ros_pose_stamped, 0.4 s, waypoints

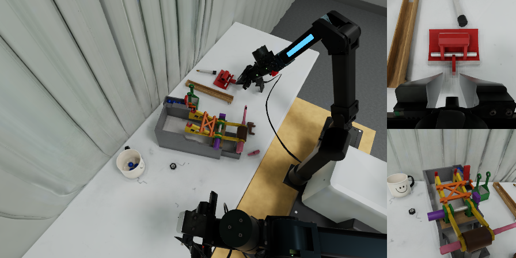R 458 -340 38, 62 10 -78, 13 -99 -2, 27. L 266 376 284, 79 34 -51, -40 92 -1, 42. Camera 192 420 874, 30 -42 -86, -83 -56 -1
right_pose: {position: {x: 0.4584, y: -0.3398, z: 0.0383}, orientation: {x: -0.941, y: -0.060, z: -0.331, w: 0.030}}
right_gripper: {position: 0.0275}
left_pose: {position: {x: 0.2657, y: 0.3762, z: 0.2840}, orientation: {x: -0.183, y: 0.850, z: 0.096, w: 0.485}}
left_gripper: {position: 0.0421}

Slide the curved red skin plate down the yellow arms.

right_pose: {position: {x: 0.4701, y: -0.3415, z: 0.0307}, orientation: {x: -0.939, y: -0.060, z: -0.337, w: 0.024}}
right_gripper: {position: 0.0261}
left_pose: {position: {x: 0.2626, y: 0.3797, z: 0.2831}, orientation: {x: -0.187, y: 0.850, z: 0.103, w: 0.481}}
left_gripper: {position: 0.0431}
